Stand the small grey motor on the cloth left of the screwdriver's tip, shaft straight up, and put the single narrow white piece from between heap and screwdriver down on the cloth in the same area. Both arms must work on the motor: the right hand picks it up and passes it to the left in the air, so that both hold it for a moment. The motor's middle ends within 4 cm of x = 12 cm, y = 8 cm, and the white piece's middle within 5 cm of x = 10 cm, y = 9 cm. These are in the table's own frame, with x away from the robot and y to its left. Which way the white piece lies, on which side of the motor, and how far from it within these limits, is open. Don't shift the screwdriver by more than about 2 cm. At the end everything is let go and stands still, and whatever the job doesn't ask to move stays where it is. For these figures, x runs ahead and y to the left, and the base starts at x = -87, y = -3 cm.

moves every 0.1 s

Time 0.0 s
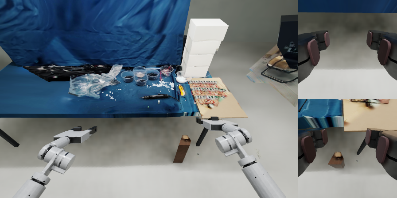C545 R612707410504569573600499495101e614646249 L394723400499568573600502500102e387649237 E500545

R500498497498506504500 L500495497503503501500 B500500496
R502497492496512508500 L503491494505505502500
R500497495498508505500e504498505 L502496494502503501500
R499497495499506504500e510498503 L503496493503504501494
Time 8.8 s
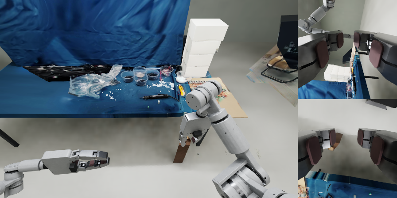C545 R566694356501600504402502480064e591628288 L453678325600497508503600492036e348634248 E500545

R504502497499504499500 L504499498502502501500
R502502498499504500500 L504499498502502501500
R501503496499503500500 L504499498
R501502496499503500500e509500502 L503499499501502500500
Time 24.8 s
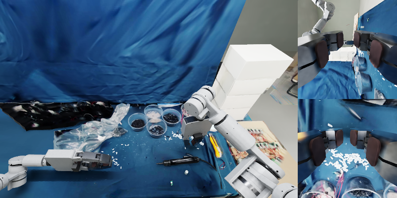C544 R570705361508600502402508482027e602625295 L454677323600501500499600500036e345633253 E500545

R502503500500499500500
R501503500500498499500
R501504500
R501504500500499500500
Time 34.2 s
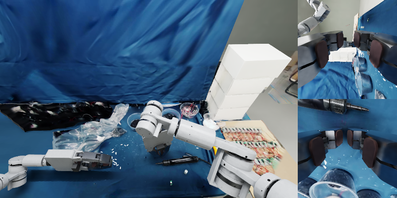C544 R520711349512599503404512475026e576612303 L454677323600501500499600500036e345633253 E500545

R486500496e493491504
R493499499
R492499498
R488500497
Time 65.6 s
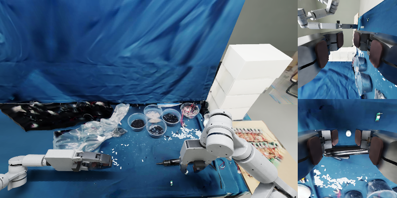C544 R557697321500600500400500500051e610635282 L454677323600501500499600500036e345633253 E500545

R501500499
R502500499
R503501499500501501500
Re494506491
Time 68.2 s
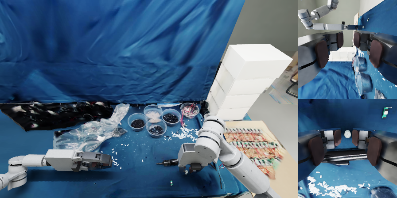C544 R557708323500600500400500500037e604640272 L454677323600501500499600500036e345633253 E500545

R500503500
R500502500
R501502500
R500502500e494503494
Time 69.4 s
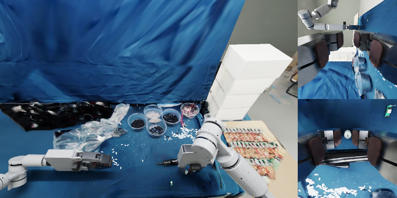C544 R557710323500600500400500500037e602642269 L454677323600501500499600500036e345633253 E500545

hold
hold
hold
R500500500500500500494
R500500500500500500494
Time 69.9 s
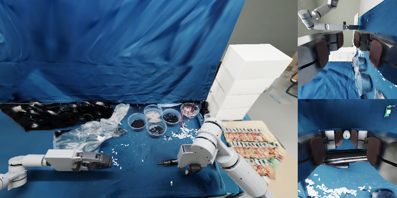C544 R556710323500600500400500500031e601642269 L454677323600501500499600500036e345633253 E500545

R500500500500500500494
R500500500500500500495
R500500500500500500496
R500500500500500500495
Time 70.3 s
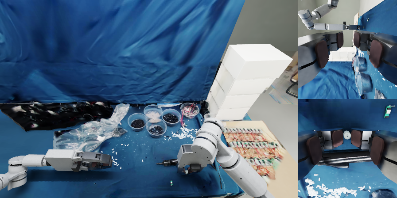C544 R556710323500600500400500500019e601642269 L454677323600501500499600500036e345633253 E500545

hold
hold
Re495501497
Re495501497
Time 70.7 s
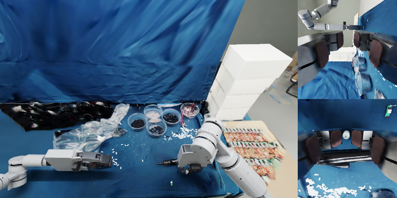C544 R557710323500600500400500500019e601642268 L454677323600501500499600500036e345633253 E500545

hold
hold
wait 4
R497495500 L502500500
R493489500 L505500501
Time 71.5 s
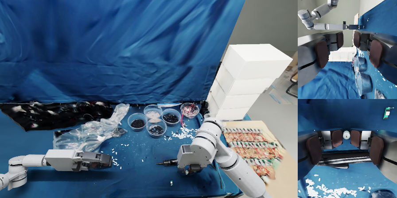C544 R556710322500600500400500500019e600642268 L454677323600500500500600500036e345633253 E500545

R492488501 L506499500
R492488501 L505499500
R493491501 L503500500
R491493501500500504500 L506500500
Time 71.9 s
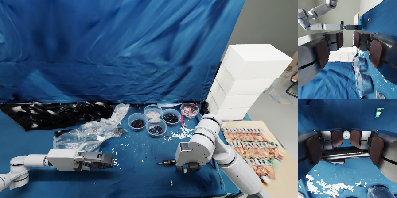C544 R553705322499600500400499500019e596641270 L457677323600500500500600501036e346634253 E500545

R489492501500500508500 L509500500
R490492501500500508500 L510500500
R492493501500500507500 L509500500
R491493501500501509500 L510499500
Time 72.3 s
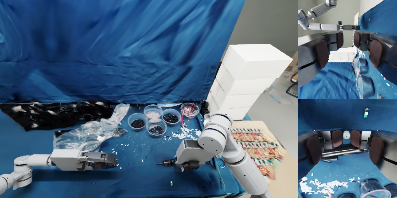C544 R549702323489599500401489500019e597642269 L460677323600500500500600501036e347635253 E500545

R489494501500501512500 L512499501
R490494500500500512500 L512500500
R491494500500500511500 L512500500
R490494501500501512500 L513500500
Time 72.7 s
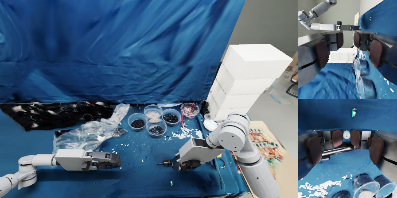C544 R543699323471596500404471500019e602644265 L465677324600500500500600501036e349636252 E500545

R490494501500501512500e501506484 L512500500
R490494500500500511500e499505484 L512499500
R488494500500501512500 L513499501
R490495501500501512500 L513500500
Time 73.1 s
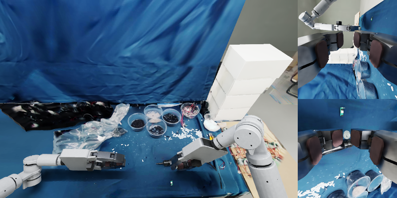C544 R538696324454589501411454500019e603646258 L471677324600500500500600501036e351637252 E500545

R491495500500500512500 L512500500
R490494500500500512500 L513499500500501501500
R490495500499501511500 L512499500
R490495500499501512500e497503488 L512499501
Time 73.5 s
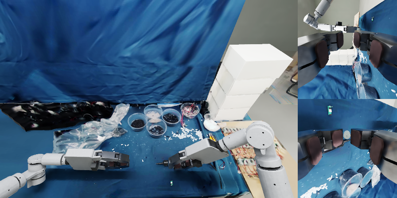C544 R533693324438579501421438500019e605647253 L476677323600501499499600501036e352638253 E500545

R490494501500500512500 L513500501
R489494501500501512500 L513500500
R489494500499501512500 L512499500
R490494500499500512500 L513499500
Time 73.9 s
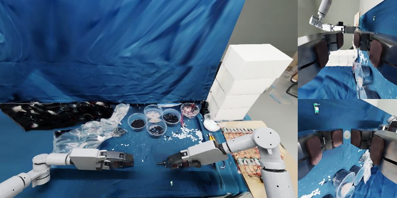C544 R528690324423564501436423500019e605648247 L482677324600501499499600501036e355639253 E500545

R491494501500500511500 L512500500
R490495500500501511500 L512500500
R489494501500501512500 L513499501
R490494500499500512500 L512499501
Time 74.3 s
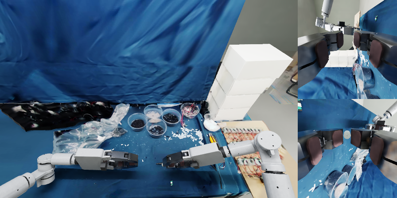C544 R523687324413549501451413499019e604649244 L488677324600501499499600501036e357640253 E500545

R491493500499500512500 L512500500
R491493501500501512500 L512500500
R491494501500501511500 L512499500
R494496501499500506500 L507499500
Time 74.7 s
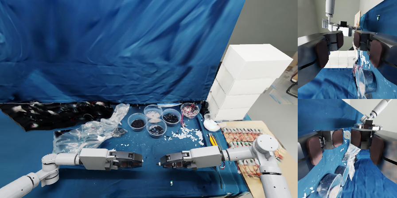C544 R519685324406535501465406500019e603649244 L493677324600501499499600501036e360641254 E500545

R495496501499500506500 L506500500
R494494501500500508500 L508500501
R494494500500500507500 L509499500
R495494500500500507500 L508500500
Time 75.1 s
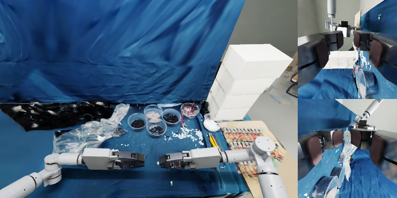C544 R517682324403524501476403500019e603649244 L496677324600501499499600501036e361642254 E500545

R496496501500500506500e505500501 L506500500
R496496501500500505500e505500501 L505499501
R497497500499500505500 L505500500
R497496500499500505500 L505500500
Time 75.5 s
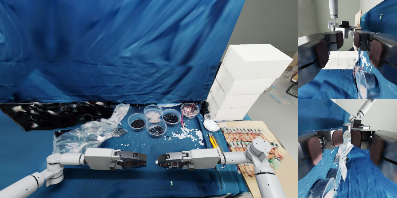C544 R515680324401516501484401500019e604649245 L498677324600501499499600501036e363643254 E500545

R498496500500500504500 L505500500
R498497501500500504500 L504500500
R498497501500500503500 L503500500
R498497501500500503500 L503500501
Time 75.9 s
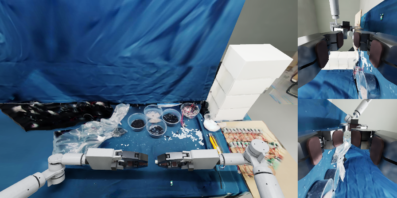C544 R514679324401511501489401500019e604649247 L500677324600501499499600501036e363643254 E500545

R498498500 L503500500
R498498500500500502500 L503499500
R499497501500500503500 L503500500
hold
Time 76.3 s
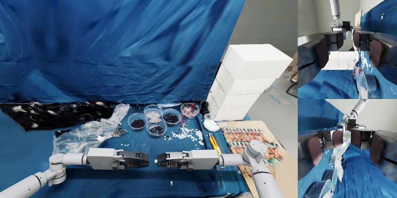C544 R514678325400507501493400500019e604649247 L501677324600501499499600501036e364643255 E500545

R499499500500500502500 L501500500
R499498500 L502500500
R499498500500500502500e504500499 L502500500
R499497500e505500499 L502500500
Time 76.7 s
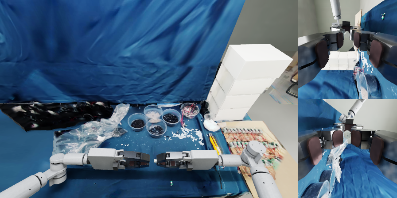C544 R513677325400504501496400500019e604649248 L502677324600501499499600501036e364643255 E500545

R500499500500500502500 L502500500
R499498500 L503499500
R499498500499500502500 L502500500
R499498501500500502500 L502500500
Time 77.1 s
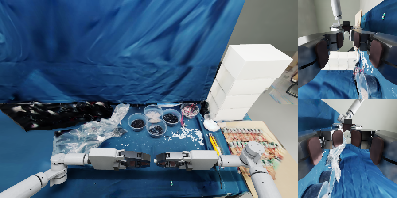C544 R512676324400501501499400500019e604649249 L503677324600501499499600501036e365643255 E500545

R500498501500500502500 L502500500
hold
hold
hold
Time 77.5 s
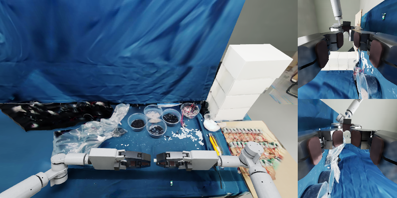C544 R512676325400499501501400500019e604649249 L503677324600501499499600501036e365643255 E500545

hold
L501499501
L502499501
L502499500
L502499500
L502498500
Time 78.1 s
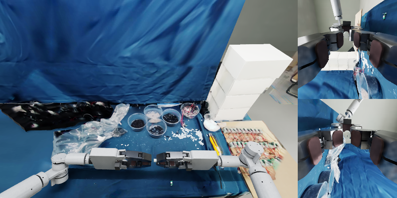C544 R512676325400499501501400500019e604649249 L504677324600501499499600501036e365643255 E500545

L502498501
L502498501
hold
L501499500
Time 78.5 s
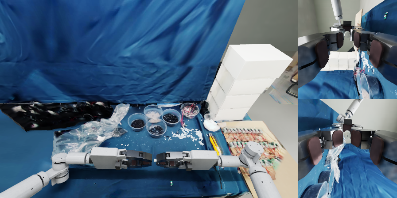C544 R512676325400499501501400500019e604649249 L504676325600501499499600501036e366644255 E500545

L502500500
L503500500
L502499500
L502499499
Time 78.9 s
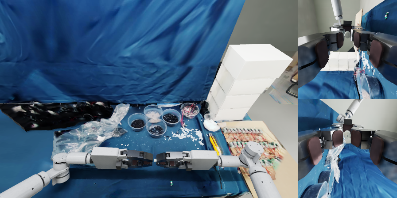C544 R512676325400499501501400500019e604649249 L505676325600501499499600501036e366644255 E500545

L502500500
L503500500
L503500500
L502500500
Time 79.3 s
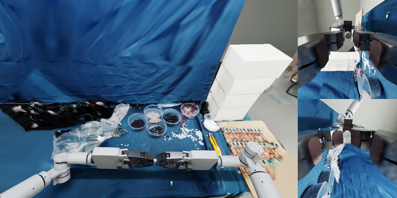C544 R512676325400499501501400500019e604649249 L506676325600501499499600501036e367644255 E500545

L502500500
L502500500
L503500500
L503500500
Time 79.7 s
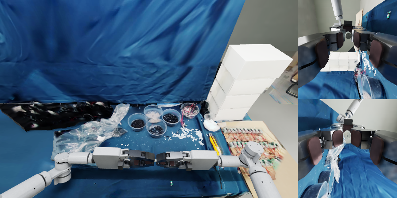C544 R512676325400499501501400500019e604649249 L508675325600501499499600501036e367644256 E500545

L502500500
L502500500
L502500499
L502500500
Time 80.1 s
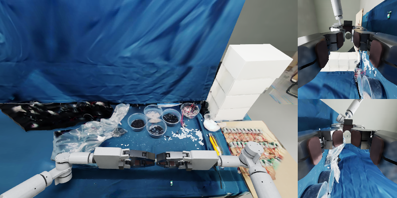C544 R512676325400499501501400500019e604649249 L508675325600501499499600501036e368644256 E500545

L502500500
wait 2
L501500500
L502500500
hold
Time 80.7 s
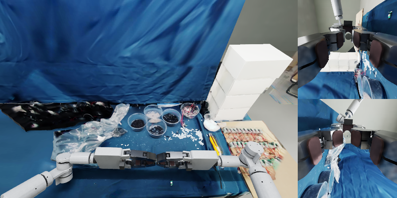C544 R512676325400499501501400500019e604649249 L509675325600501499499600501036e368644256 E500545

L501499500
L501500500
L501500500
L500500500
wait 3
L500500500500500500492
L500500501500500500492
L500500500
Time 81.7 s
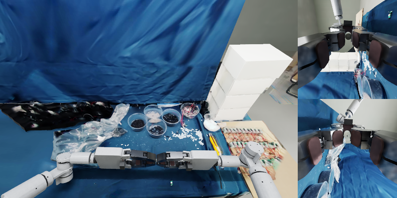C544 R512676325400499501501400500019e604649249 L510676325600501499499600501027e368644256 E500545

hold
L500500500500500500495
hold
hold
